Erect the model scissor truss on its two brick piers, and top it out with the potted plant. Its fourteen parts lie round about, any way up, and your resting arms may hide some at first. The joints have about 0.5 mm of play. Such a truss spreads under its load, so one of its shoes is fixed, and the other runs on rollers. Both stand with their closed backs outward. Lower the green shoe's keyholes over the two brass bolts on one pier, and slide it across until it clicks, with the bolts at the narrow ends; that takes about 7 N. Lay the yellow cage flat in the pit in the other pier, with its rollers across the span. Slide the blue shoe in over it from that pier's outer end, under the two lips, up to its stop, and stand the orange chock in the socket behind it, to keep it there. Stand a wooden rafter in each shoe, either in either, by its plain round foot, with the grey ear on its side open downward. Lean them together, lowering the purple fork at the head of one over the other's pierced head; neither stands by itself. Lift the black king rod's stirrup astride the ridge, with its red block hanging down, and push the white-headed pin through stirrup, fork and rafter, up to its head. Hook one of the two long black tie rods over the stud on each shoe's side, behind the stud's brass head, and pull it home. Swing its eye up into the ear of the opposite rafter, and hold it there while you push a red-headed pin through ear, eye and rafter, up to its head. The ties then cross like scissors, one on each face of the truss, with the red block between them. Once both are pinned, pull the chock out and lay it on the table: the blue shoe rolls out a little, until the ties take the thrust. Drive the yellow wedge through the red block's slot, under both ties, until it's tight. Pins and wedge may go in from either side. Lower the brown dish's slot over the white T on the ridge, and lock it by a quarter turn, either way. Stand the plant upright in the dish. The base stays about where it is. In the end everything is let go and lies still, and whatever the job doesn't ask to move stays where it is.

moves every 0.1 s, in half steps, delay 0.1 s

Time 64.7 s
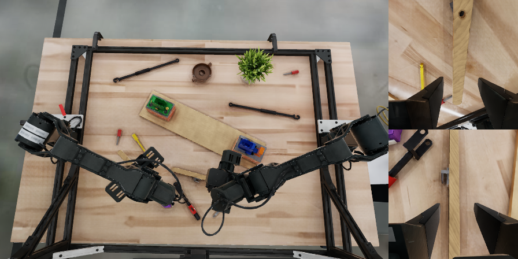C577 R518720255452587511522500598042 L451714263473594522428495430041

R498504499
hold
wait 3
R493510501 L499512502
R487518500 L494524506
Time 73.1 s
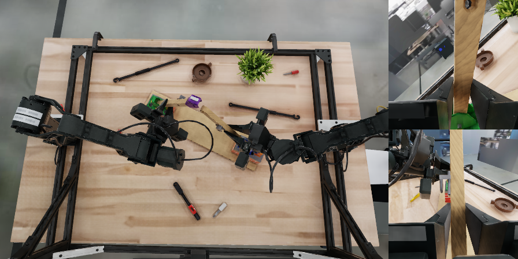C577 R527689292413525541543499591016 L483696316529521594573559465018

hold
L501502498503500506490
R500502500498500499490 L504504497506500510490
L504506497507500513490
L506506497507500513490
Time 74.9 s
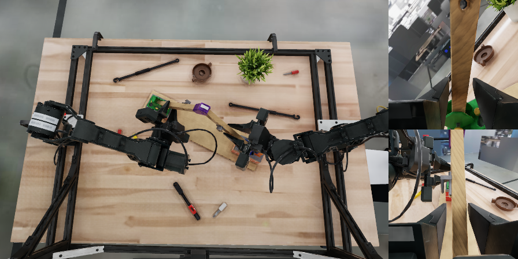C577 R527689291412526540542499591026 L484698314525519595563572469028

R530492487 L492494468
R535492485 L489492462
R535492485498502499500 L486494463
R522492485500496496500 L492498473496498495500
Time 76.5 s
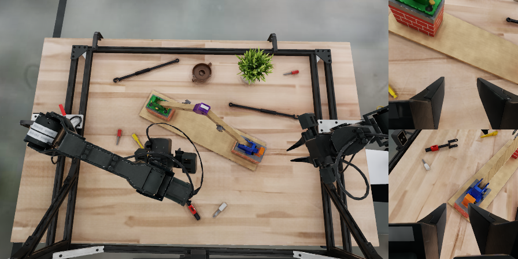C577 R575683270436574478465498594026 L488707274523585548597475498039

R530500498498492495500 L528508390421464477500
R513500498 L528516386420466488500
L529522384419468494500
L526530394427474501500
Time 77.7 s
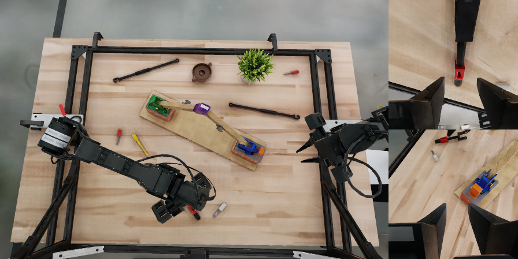C577 R579683270439575474461500592026 L500718233526590464582500558039

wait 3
L502512496
L507522492
L508526490
L508524490
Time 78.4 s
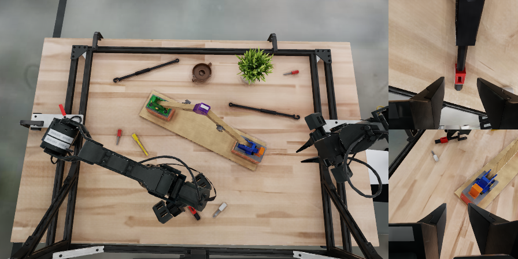C577 R579683270439575474461500592026 L501722232525590464582500558039

L506516494
L506514494
L506516494
L506516494
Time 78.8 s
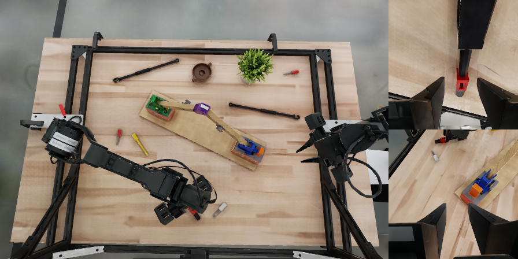C577 R579683270439575474461500592026 L501725231525590464582500558039

L505512496
L504508497499500502487
L504506497499500502487
L502504496500500500466
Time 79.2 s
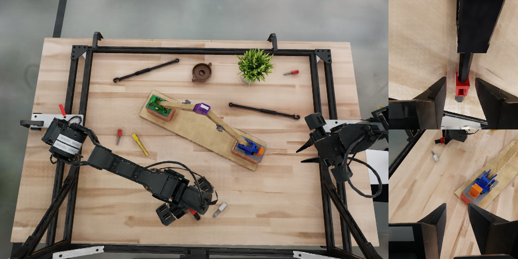C577 R579683270439575474461500592026 L502727230525590464582500558027

L501502498500500500473
L502500501500500500486
L500500500500500500487
L500496500500500500487
L502492501500500500487
L502482501
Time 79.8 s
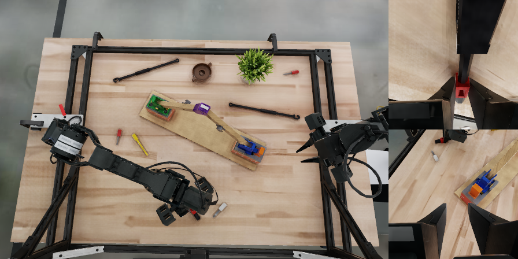C577 R579683270439575474461500592026 L502727230524590465582501558014

L501472498
L500468500
L500474500
L500488500
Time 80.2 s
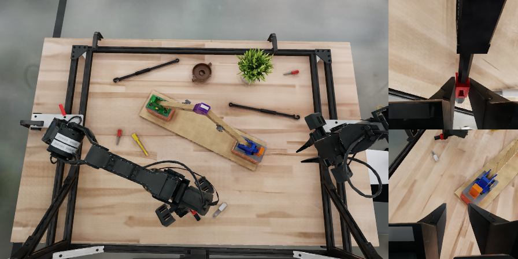C577 R579683270439575474461500592026 L502722230524590465582501558014

L502496501
hold
hold
R493498496501498498500 L498490508502504496490
R484496491504496497500 L496478516505510491490
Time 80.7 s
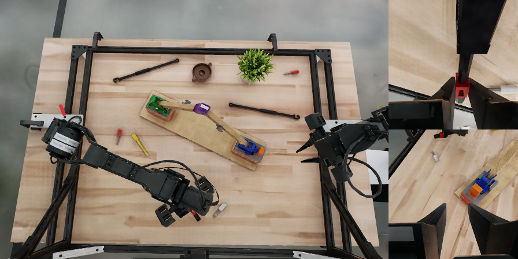C577 R578682270439575474461500592026 L502721230525590465582500557014

R465494476505492496500 L489452537512522482490
R450492466506486494500 L483434552518534476490
R432500454507482492512 L471416571524544468490
R420510447508480489512 L460408581529552463490
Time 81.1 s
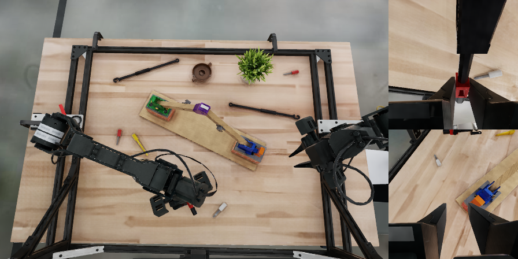C577 R569681264444578472454498589031 L499708239531589467591482537014

R412524440508480489508 L449410589534554464490
R410534439508480489500 L442414589536554463490
R413550439508480489500 L430426587541556463490
R415560438508480489500 L424432589543556462490
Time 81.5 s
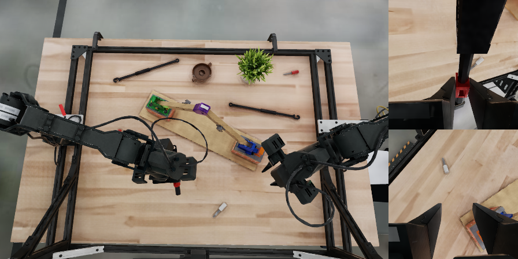C577 R551689252456585471442498581038 L487690256542587473589454493014

R420576438508480490500 L415444588549558465490
R422584439508480490500 L407452586553560465490
R435590448506482489500 L401466581558560468490
R446584452505484491500 L399476577560558469490
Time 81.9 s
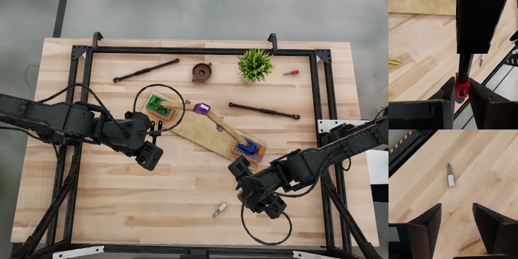C577 R537706241467589470431499573038 L469680273553583482562447442014

R463572464504486493500 L398492570563556473490
R471560473503490495500 L399502564566556475490
R484540484502494496500 L412512552562550482490
R491526491 L422518546556544485490
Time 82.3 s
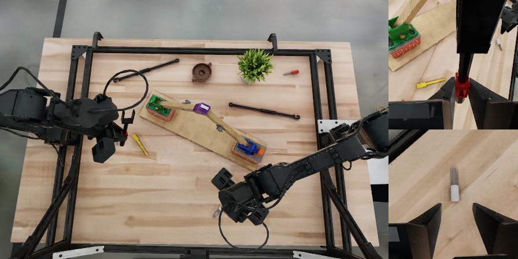C577 R531718235473591470426500568038 L449680286563578494524473407014

R496510495 L442520535544534490490
R498504499 L456520526538526493490
L473512512525518496490
L482508508517512498490
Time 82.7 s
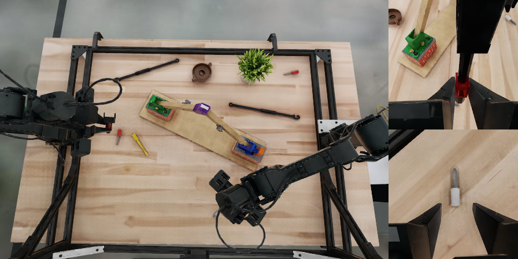C577 R530720235473591470426500567038 L440683291566575500504497400014

L493504505507504499490
L498502504
hold
hold
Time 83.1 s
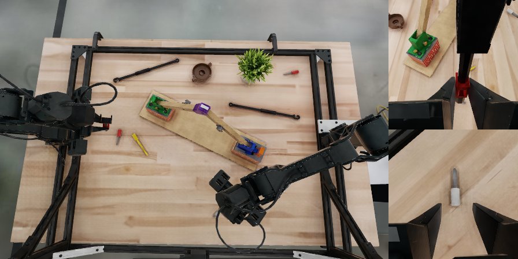C577 R530720235473591470426500567038 L439684291567575501501500400014

R495520493500498500500
R487540486
R490534490
R493522492
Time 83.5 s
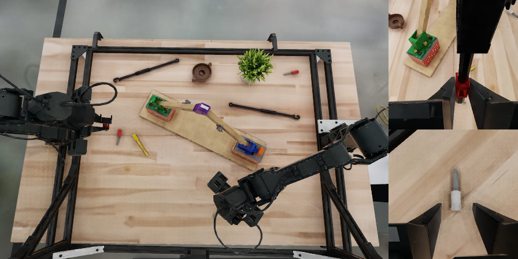C577 R529725233473591470425500567038 L439684291567575501501500400014

R491520491
R492518493500500500486
R495510497500500500486
R499504497500500500467
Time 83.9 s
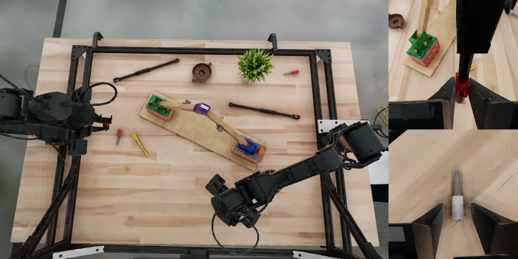C577 R528728232473591469425500566026 L439684291567575501501500400014

R499502497500500500475
R500500500500500500487
R500498500500500500489
R500498500500500500489
R500494500500500500489
R500472500
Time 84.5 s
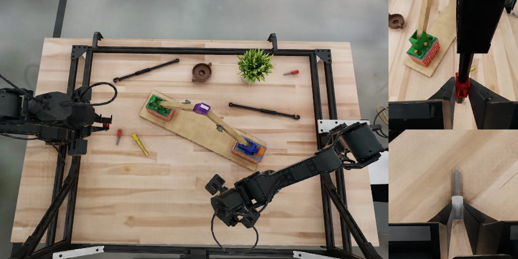C577 R528728232473591470425500566013 L439684291567575501502500400014

R500454500
R500466500
R500488500
hold
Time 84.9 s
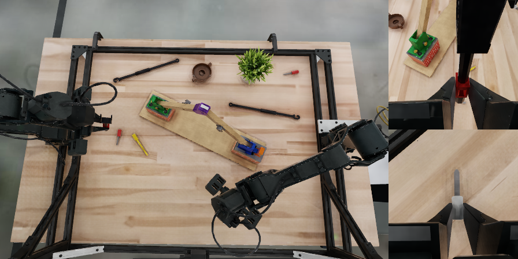C577 R528722232473591470425500566013 L439684291567575501502500400014

hold
R505488503 L508496502500498500490
R511478506499498502490 L515492506499494502490
R528454515500496504490 L534484512500484504490
R540434522500496504490 L550482516501478507490
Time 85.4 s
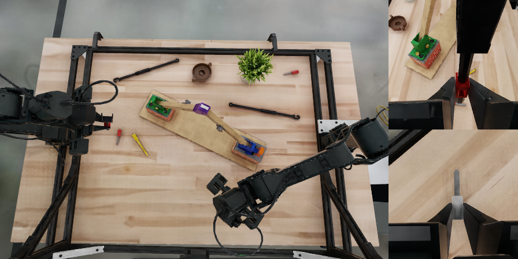C577 R530718233472591469425500566013 L442682293566575504506500400014

R556416540499496506490 L566490520503470511490
R563410552500494509490 L575502521505464516490
R564414571500492513490 L578518515508460518490
R559420580500492516490 L576528512509460516490
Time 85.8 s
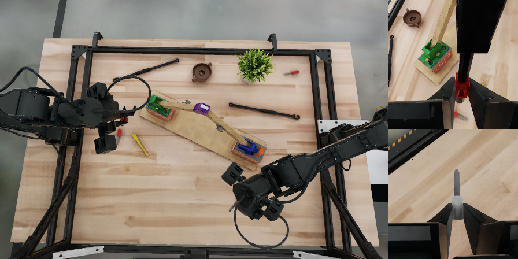C577 R541700242468589467422495563013 L456683296554581522529506405014

R545432597504490518490 L573536504514460512490
R532438609506490522490 L573544496515460510490
R509446617508488527490 L574546486517460502490
R494450620511488529490 L578546483518460496490
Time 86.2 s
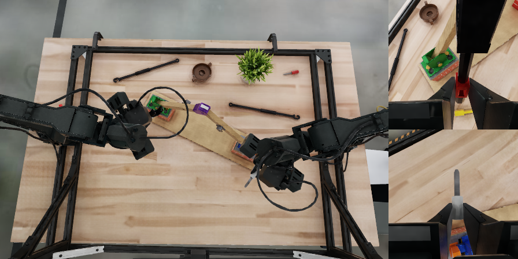C577 R547686263458584467420482557013 L471691296539581543553519417014

R478454620514488533490 L581550476519462485490
R470454618516490534490 L589550475519462478490
R460452615518490535490 L599546481517462468490
R454450614520490534490 L608542486515464460490
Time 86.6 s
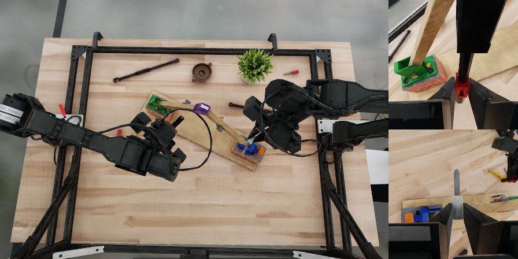C577 R541677287442576470422459548013 L489701292535569563575519437014

R443458608524492531490 L602524510513468459490
R435460603524492531490 L593504530511474463490
R430470587521494525490 L567488544508482473490
R430478574521496520490 L547480544509486480490
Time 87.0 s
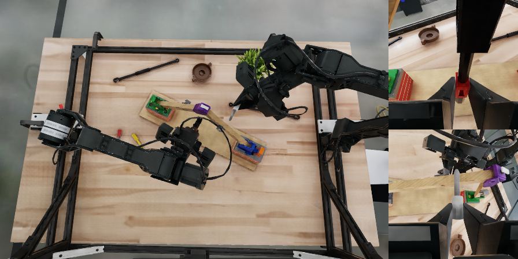C577 R528669308429566477431438536013 L507704296538554575588503453014

R438490551517496514490 L524484531506492489490
R448494540512498511490 L512488520503496495490
R466498525506498506490 L504496509
R479500514503500504490 L503498504
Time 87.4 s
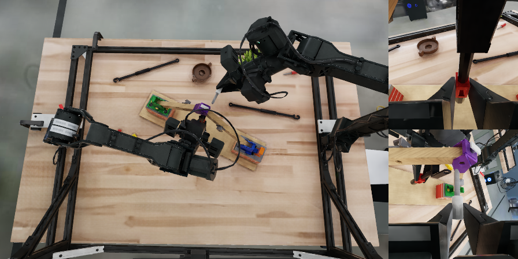C577 R518669317424563481435430529013 L511702301538550578590500457014

R490500506
hold
hold
hold
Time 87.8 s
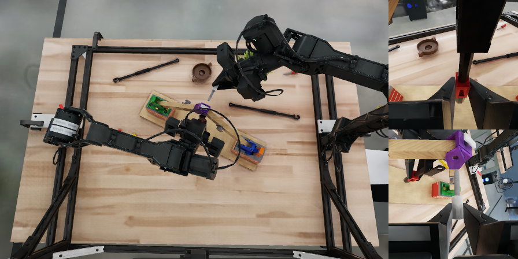C577 R517669317424562482436429529013 L511701301538550578590500457014

R497502496 L501494498
R497500494 L501486498
R497500494 L502488496
R498502495 L501490498
R498500495 L499488497
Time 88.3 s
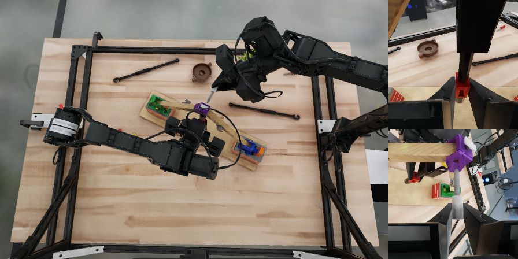C577 R516669316424562481435430529013 L511699301538550578590500457014

R498502495 L498488499
L500490500
L500492500
L500492500
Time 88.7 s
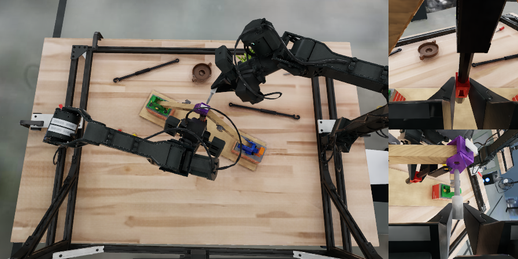C577 R516669315424562481435430529013 L511697301538550578590500457014

L501490498
L501492498
L500490500
L500490500
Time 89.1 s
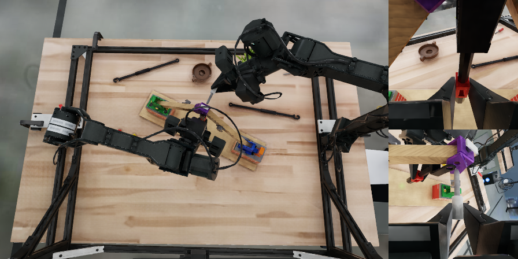C577 R516669315424562481435430529013 L511696301538550578590500457014

L500488500
L501494498
L501492498
L500492500
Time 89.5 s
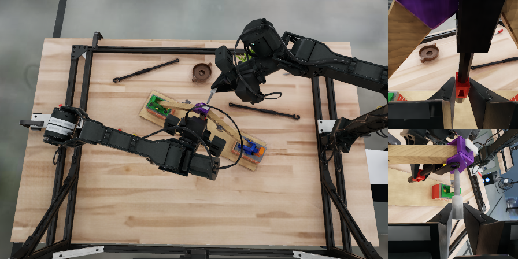C577 R516669315424562482435430529013 L511694301538550578590500457014

L500494500
L500498500
hold
hold
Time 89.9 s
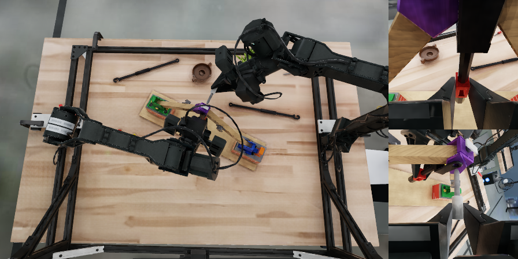C577 R516669315424562482435430529013 L511694301538550578590500457014

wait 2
R500500500 L500498500
R499496497
R497496496
R497500496
R497500494
R498500492
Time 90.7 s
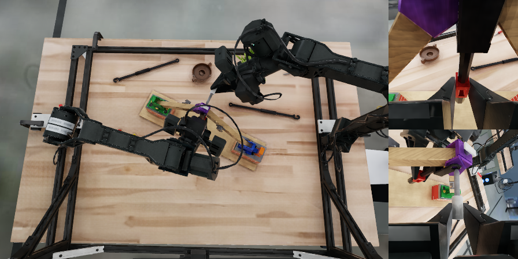C577 R515669315424562482435429529013 L511693301538550578590500457014

R498500492
R497500494
R496502491
R495500488
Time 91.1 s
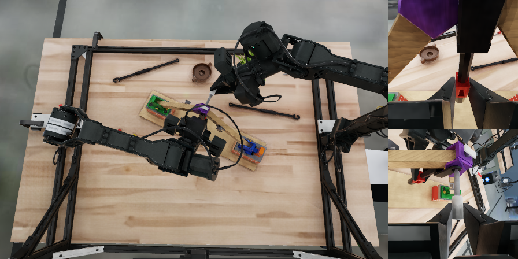C577 R515669314424562482435430529013 L511693301538550578590500457014

R496502491
R496502491
R496502491
R496500491
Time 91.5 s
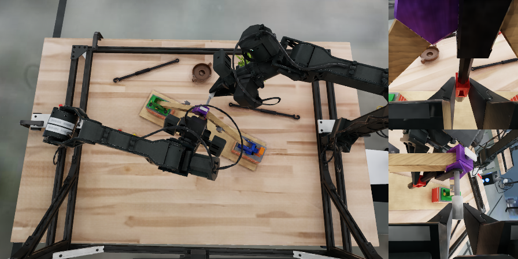C577 R514668312424562482435430529013 L511693301538550578590500457014

R497502494
R497502496
hold
hold
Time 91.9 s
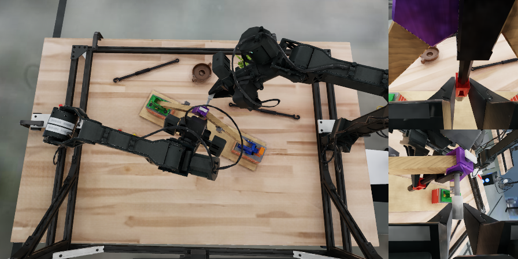C577 R514668311424562482435429529013 L511693301538550578590500457014

R499500502500498500490
R499502506501494498490
R498498504505498498490
R499496497509502496490
R502498496505508498490
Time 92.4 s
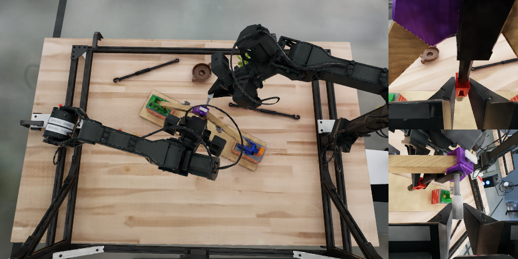C577 R514668311425564483434430526013 L511693301538550578590500457014

R503500495499512502490
R502504496491508504490
R501506498488502505490
R498506499492494502490
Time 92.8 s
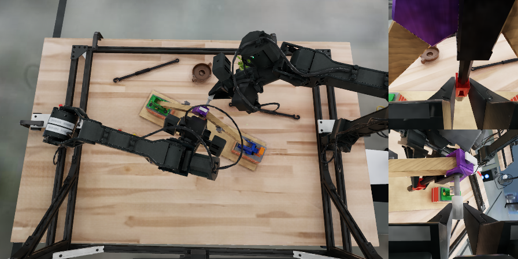C577 R514669310423562484437429532013 L511693301538550578590500457014

R497502501497490501490
R499498502503494499490
R501498503506500497490
hold
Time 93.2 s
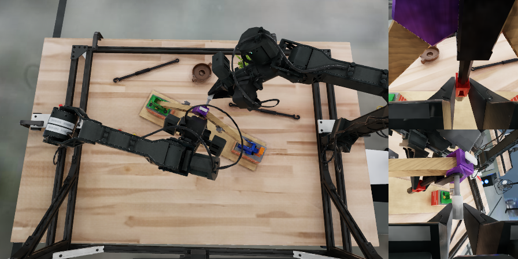C577 R514669311424562482436429530013 L511693301538550578590500457014

hold
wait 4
R499500497
R497500494
R495500488
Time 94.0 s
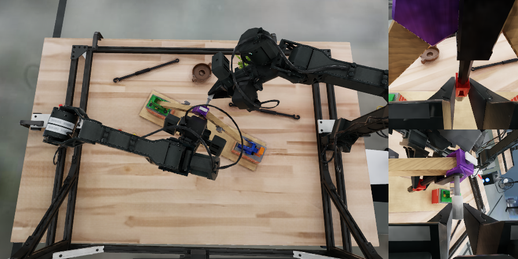C577 R514669310424563483435430529013 L511693301538550578590500457014

R493500485
R493500485
R495500488503502499490
R497500489
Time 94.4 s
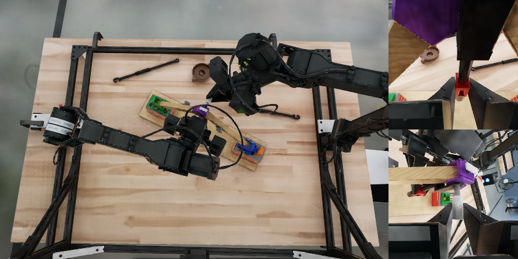C577 R512669307424563483435430529013 L511693301538550578590500457014

R497500489497504501490
R494500490497498501490
R492500489499494502490
R494498490503492499490
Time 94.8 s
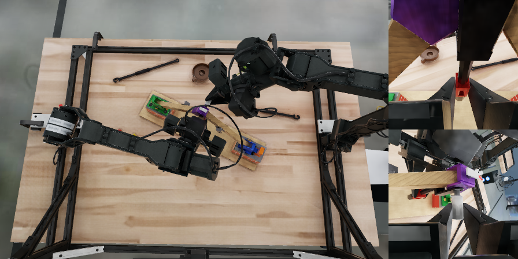C577 R512669306424563483435430529013 L511693301538550578590500457014

R495498493506492497490
R496496491506496497490
R496498491506502497490
R498500492503504499490
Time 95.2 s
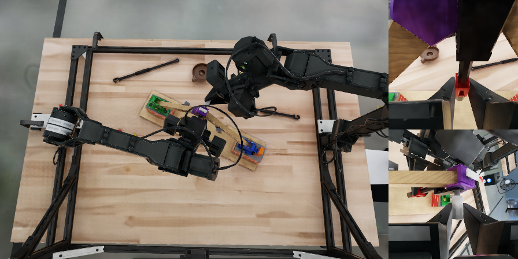C577 R511668306426566485433430525013 L511693301538550578590500457014

R499500493496504503490
R501502498
R502500501496498503490
R503502504
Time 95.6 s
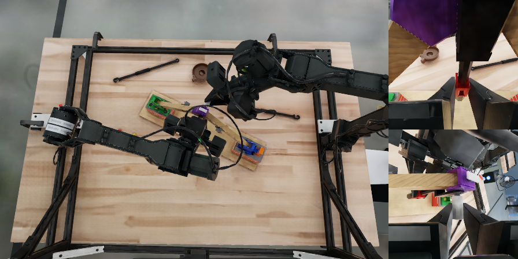C577 R511668306425565486434430527013 L511693301538550578590500457014

hold
hold
hold
hold
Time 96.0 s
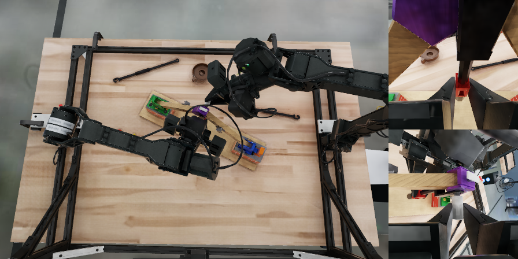C577 R511669306425564484434429527013 L511693301538550578590500457014

R497500494500496500490 L500500500501500498514
R493500487500492500490 L500500500501500498511
R494498490504496497490 L499498497500500500509
R498496495509502496490 L497498494
R498498495505504498490 L493496487
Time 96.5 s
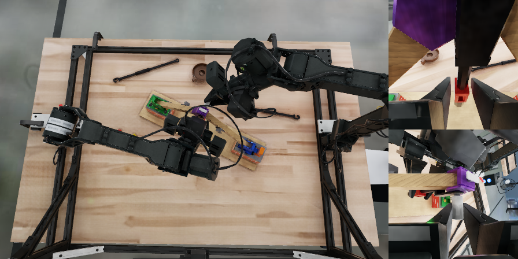C577 R511668305426566486433430525013 L511692301538549578590500457024

R499500497500506500490 L493494485
R500502496497506501490 L493490485
R499500497497506501490 L494490485
R501502498497502501490 L493494487
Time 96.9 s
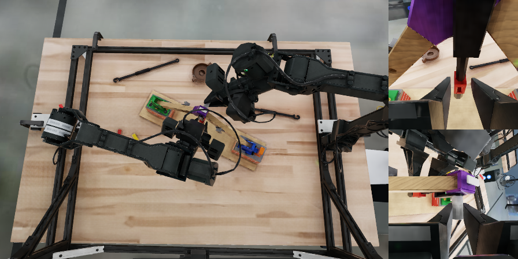C577 R511668305425566488434430527013 L510691298538550578590500456024

R501500498496500503490 L493494487
R498500499495500504490 L494494490
L496494491
R501500498495500502490 L496494491
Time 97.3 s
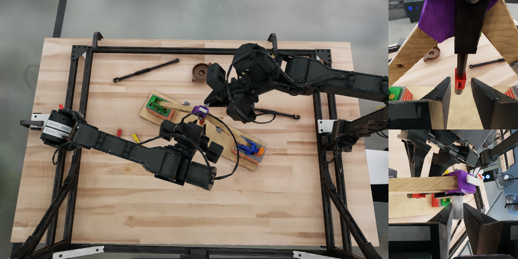C577 R511669305424564487435429529013 L508690296538550578590500456024

L496494491
L497496494
R498500499496494503490 L499498497
R497500501495488504490
